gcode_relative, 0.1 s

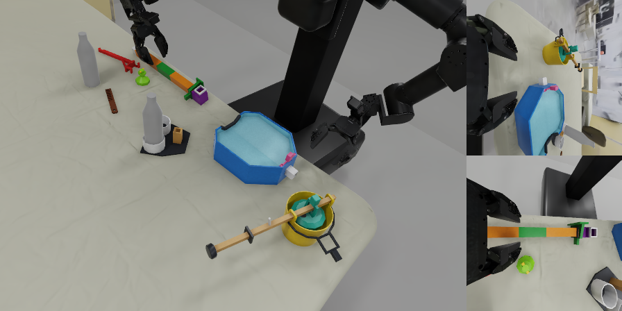R 306 -418 63, -24 34 -91, 97 8 -23, 54. L 168 358 63, 82 0 -57, 0 -100 0, 81. Camera 989 687 865, -52 -46 -72, -75 65 13

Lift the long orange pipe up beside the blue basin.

T1 G91 G1 X0.5 Y0.4 Z0.3 A0.0 B0.0 C0.0 S55.1
T2 G91 G1 X0.0 Y0.0 Z0.0 A0.0 B0.0 C0.0 S80.5
